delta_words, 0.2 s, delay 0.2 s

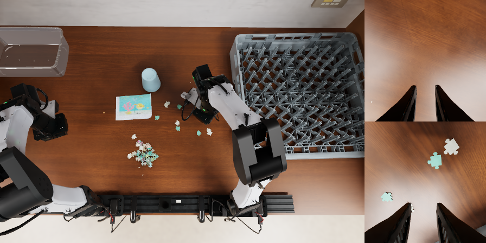R 102 835 289, 3 100 0, 64 -2 77, 31. L -423 814 214, -1 100 0, 94 1 34, 23. Camera 885, 1 95 30, 100 -1 0

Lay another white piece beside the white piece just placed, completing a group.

R right 9 up 5 near 26 cw 22 tipleft 1 open 1 L right 0
